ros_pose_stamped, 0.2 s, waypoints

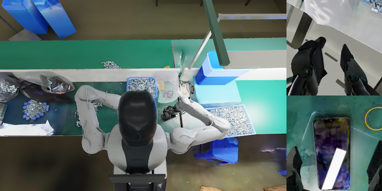R 259 -261 68, -18 48 -86, 94 35 0, 97. L 427 -67 243, 67 -60 -44, 40 79 -46, 19. Camera -45 -31 1319, 37 0 -93, -1 -100 0
right_pose: {position: {x: 0.2592, y: -0.2613, z: 0.0683}, orientation: {x: -0.550, y: -0.791, z: -0.150, w: 0.221}}
right_gripper: {position: 0.0972}
left_pose: {position: {x: 0.4272, y: -0.0671, z: 0.2428}, orientation: {x: 0.079, y: 0.846, z: -0.313, w: 0.425}}
left_gripper: {position: 0.0187}

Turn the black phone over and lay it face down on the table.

right_pose: {position: {x: 0.2583, y: -0.2598, z: 0.0684}, orientation: {x: -0.546, y: -0.795, z: -0.148, w: 0.221}}
right_gripper: {position: 0.0957}
left_pose: {position: {x: 0.4274, y: -0.0674, z: 0.2427}, orientation: {x: 0.079, y: 0.846, z: -0.312, w: 0.424}}
left_gripper: {position: 0.0195}
